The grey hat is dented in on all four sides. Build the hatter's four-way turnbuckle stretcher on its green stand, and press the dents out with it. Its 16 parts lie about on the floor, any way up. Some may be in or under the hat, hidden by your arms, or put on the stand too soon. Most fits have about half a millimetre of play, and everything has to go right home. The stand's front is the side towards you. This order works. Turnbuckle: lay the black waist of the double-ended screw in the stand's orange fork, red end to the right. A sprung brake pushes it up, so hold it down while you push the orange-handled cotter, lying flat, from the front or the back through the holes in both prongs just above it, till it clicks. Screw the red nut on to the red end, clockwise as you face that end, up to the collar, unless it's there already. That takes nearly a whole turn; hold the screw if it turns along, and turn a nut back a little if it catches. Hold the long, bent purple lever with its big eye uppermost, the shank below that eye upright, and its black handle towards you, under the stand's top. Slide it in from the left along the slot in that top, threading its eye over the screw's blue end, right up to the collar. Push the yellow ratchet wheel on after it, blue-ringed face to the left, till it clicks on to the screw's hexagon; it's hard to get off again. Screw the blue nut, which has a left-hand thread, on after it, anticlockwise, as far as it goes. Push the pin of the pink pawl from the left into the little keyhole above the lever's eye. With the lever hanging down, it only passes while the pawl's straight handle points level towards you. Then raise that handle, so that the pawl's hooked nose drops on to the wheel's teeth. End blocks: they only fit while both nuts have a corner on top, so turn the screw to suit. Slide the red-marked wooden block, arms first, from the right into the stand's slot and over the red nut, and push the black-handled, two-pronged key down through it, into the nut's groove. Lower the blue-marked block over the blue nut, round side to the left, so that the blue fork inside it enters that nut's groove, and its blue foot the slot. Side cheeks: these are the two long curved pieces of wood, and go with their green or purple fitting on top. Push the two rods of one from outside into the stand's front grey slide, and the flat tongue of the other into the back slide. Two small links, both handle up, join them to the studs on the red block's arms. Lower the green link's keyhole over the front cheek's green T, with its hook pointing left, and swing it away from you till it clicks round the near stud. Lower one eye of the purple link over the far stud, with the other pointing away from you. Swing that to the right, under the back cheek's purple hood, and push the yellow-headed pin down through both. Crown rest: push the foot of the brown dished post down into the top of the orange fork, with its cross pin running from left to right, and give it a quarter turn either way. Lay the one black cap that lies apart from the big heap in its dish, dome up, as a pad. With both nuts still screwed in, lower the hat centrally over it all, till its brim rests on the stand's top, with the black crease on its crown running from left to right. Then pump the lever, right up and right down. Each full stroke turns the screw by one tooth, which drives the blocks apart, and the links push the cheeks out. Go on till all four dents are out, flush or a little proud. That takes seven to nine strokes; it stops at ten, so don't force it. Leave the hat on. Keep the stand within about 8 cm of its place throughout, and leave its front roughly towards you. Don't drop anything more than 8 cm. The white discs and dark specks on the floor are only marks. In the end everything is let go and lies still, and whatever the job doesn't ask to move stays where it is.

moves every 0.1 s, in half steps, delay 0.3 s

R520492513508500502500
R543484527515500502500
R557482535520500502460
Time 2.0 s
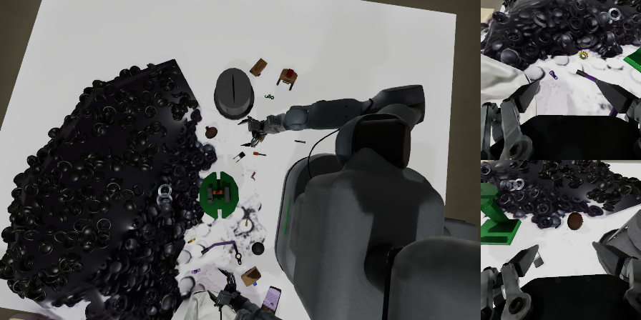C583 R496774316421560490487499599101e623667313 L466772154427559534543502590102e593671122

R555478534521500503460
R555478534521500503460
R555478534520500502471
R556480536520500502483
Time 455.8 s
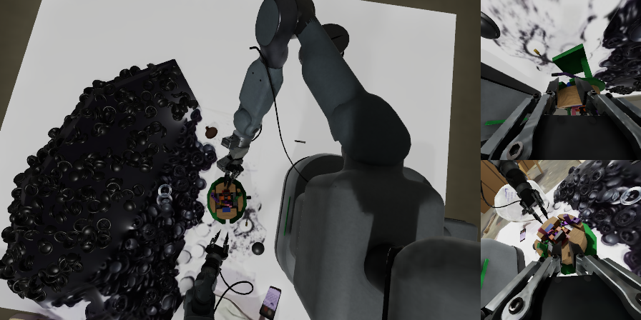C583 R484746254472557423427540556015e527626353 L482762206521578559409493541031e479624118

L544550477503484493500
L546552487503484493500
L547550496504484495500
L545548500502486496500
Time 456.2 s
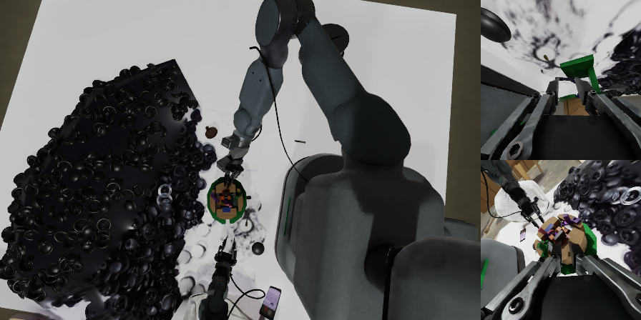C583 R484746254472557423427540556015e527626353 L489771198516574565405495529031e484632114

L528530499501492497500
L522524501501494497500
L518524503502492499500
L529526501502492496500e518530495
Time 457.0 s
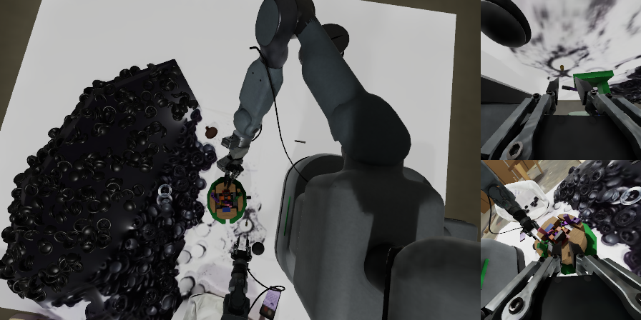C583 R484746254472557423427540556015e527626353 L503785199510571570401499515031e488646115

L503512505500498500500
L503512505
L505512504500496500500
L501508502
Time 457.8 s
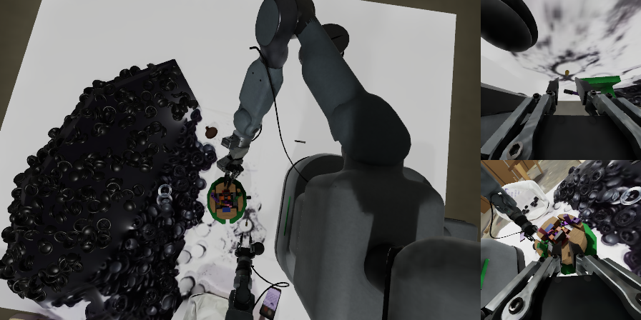C583 R484746254472557423427540556015e527626353 L506790200508571570401500512031e490651117

hold
L499510513500498500489
L500518526500498500489
L501514521500500500492
L499514513
L499516513
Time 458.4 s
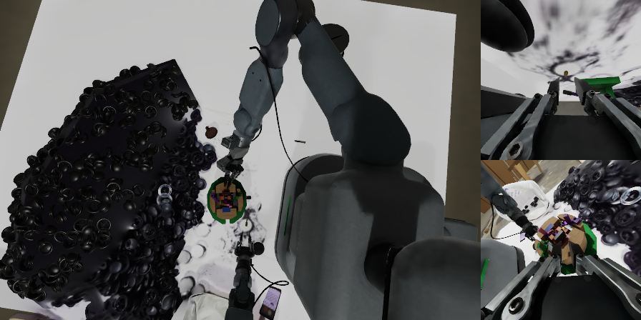C583 R484746254472557423427540556015e527626353 L506791202508571570401500511026e489652118

L502514518
L501510509e511512498
L499510506e513512494
L498510504
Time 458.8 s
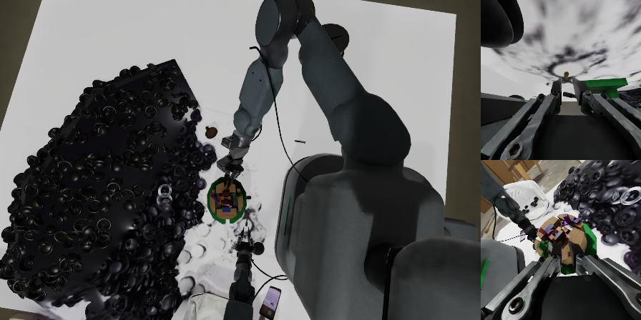C583 R484746254472557423427540556015e527626353 L506794206508571570401500512021e489656121

L500510507
L502508506
L502508506
L499510506
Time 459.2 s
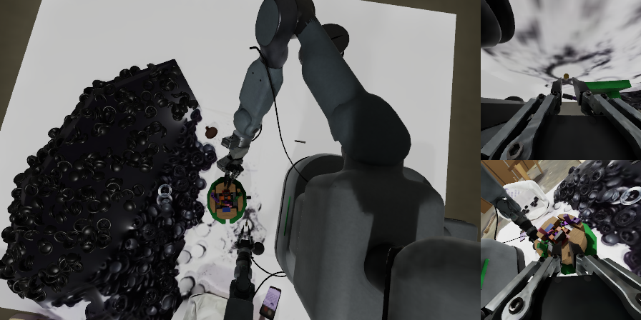C583 R484746254472557423427540556015e527626353 L506796208508571570401500511021e490658122

L499506506500498500479
L498502501500498500479
L501500497500500500489
L499500498500500500492
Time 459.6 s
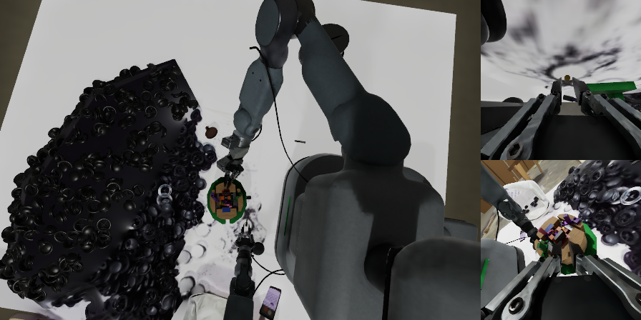C583 R484746254472557423427540556015e527626353 L506797209508571570401500511016e490660123

L499500498500500500492
L499500498500500500492
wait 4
L498468497499498498492
L498436497
L489422490493488488492
L485424484489480479492
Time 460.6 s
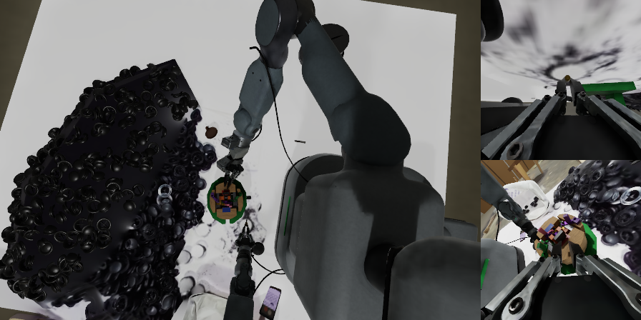C583 R484746254472557423427540556015e527626353 L506796209507571570401500511009e490658122

L476430480488476477492
L476436477485476476492
L474438481485476476492
L472438485486476478492e525450461
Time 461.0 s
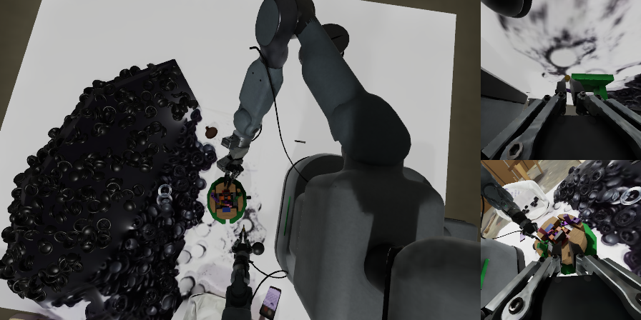C583 R484746254472557423427540556015e527626353 L502783204507576565401510499009e490646113

L471440488486476478492e525458465
L472442489486474478492
L472446501486476478492
L475452509486476478492
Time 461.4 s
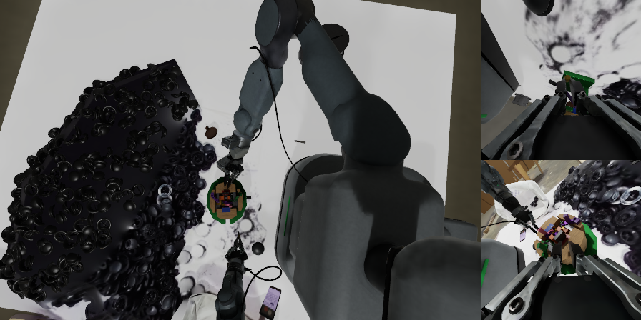C583 R484746254472557423427540556015e527626353 L497773198510582556406526478009e494635106

L475456520487476480492
L477462524486476478492
L479464527486478478492
L478464528484478479492
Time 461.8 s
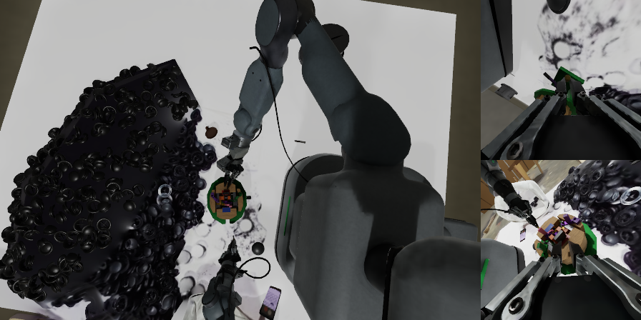C583 R484746254472557423427540556015e527626353 L491763197514586549418538457009e495629103

L477464527484478479492
L477464527486478478492
L472468523484476479492
L471470521484476479492e453472542
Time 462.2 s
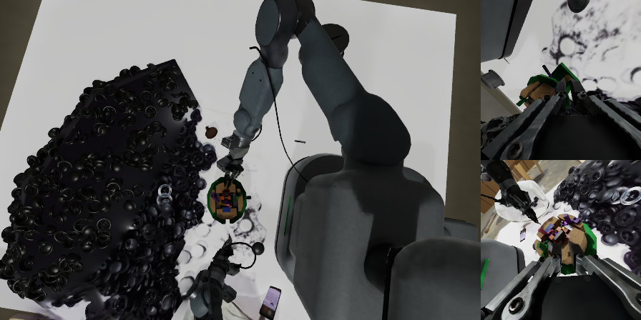C583 R484746254472557423427540556015e527626353 L487756201521588541436545438009e491627106

L473468522484476479491e447462550
L471472514480478480491
L474472514482478478491
L473470517484478479491
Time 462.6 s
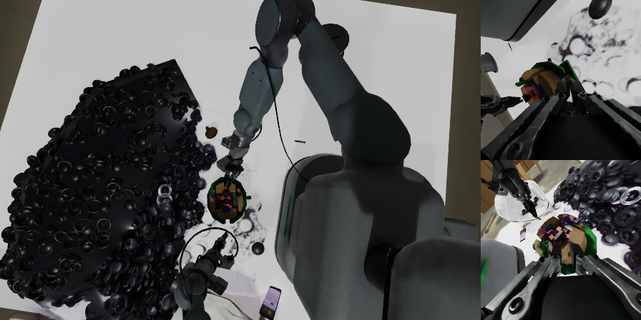C583 R484746254472557423427540556015e527626353 L483749207530588537458547423009e484625113

L472472515482476478491e460460556
L471472518482476478491e458458564
L469478522480478480491
L473482529482476478491
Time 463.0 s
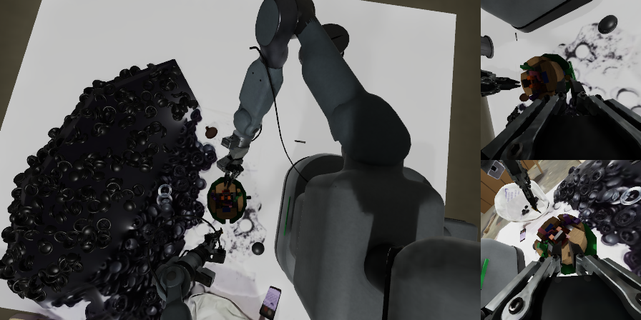C583 R484746254472557423427540556015e527626353 L479742211540586532481542411009e476619122

L478486544482476478491
L478492552482476478491
L478494559483478480491
L477496557483476480491e483532556
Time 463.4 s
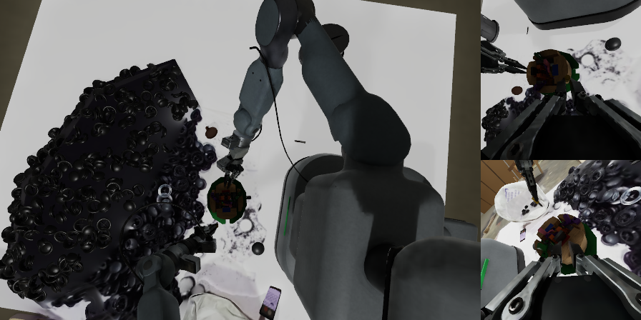C583 R484746254472557423427540556015e527626353 L476737218549582530505532405009e468613136

L481496559483476480491e489546547
L484496565485478481491
L489498542493488488492
L489504531492490491492e500538519
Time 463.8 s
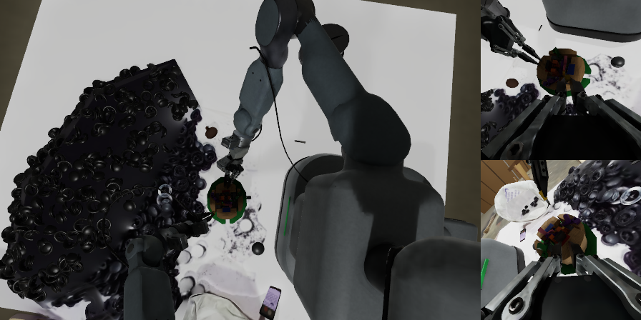C583 R484746254472557423427540556015e527626353 L472735230557577529526517405009e463616150

L491504531490488488492e502546518
L495500544495488489492
L493502530496490493492
L495510515497494495492
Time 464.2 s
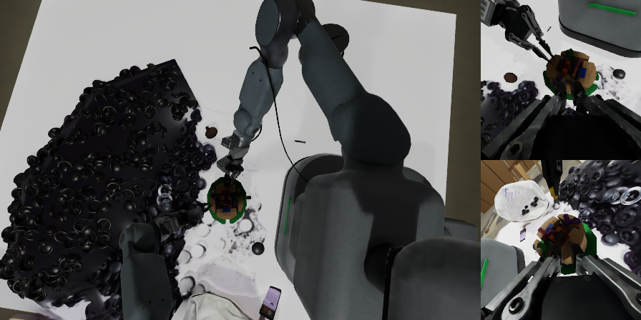C583 R484746254472557423427540556015e527626353 L470734237561574529536507407009e462622156

L499516506
L501518502e504528500
L501516502e505528497
L502514503
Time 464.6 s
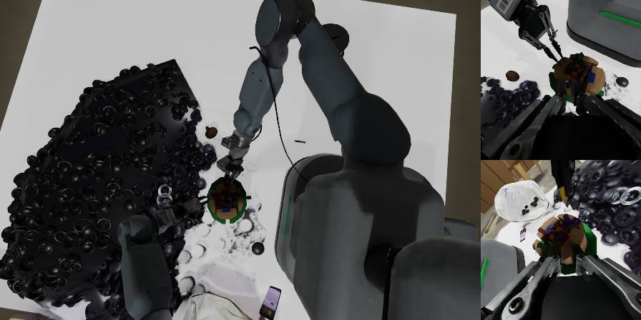C583 R484746254472557423427540556015e527626353 L469735244563571531543501410009e462628161

L500514500
L501512502
L501508502
hold
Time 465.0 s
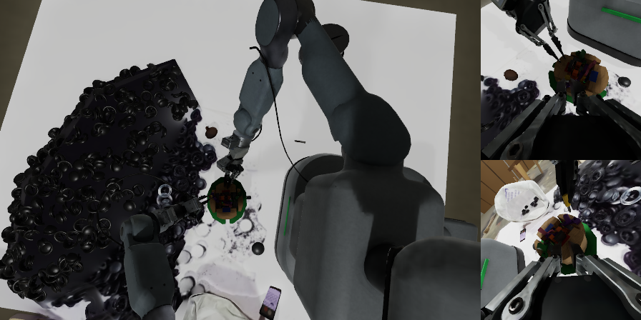C583 R484746254472557423427540556015e527626353 L469738245564571531543501410009e463632161

hold
hold
hold
hold
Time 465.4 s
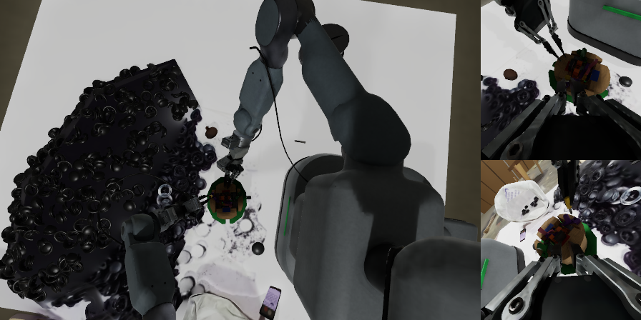C583 R484746254472557423427540556015e527626353 L469740245564571531543501410009e463632162

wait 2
L500502500491502513492
L500504500484504527492
L509500504488506522492
L513506501491506513492
L508508497494504506492
L504506500e503516493
L502512499e505524490
